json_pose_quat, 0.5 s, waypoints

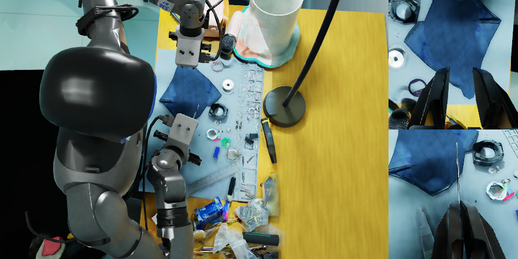R 132 75 54, 22 69 -69, 95 -32 -2, 2. L 126 236 94, -4 -36 -93, -100 6 2, 23. Camera 165 -155 915, -2 27 -96, 100 6 0
{"right": {"position": [0.132, 0.075, 0.054], "rotation": [0.238, -0.751, -0.530, -0.315], "gripper": 0.002}, "left": {"position": [0.126, 0.236, 0.094], "rotation": [0.140, 0.677, -0.713, 0.116], "gripper": 0.023}}

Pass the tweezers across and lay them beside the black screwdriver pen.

{"right": {"position": [0.138, 0.098, 0.063], "rotation": [0.246, -0.735, -0.546, -0.319], "gripper": 0.000}, "left": {"position": [0.138, 0.221, 0.094], "rotation": [0.141, 0.651, -0.737, 0.114]}}
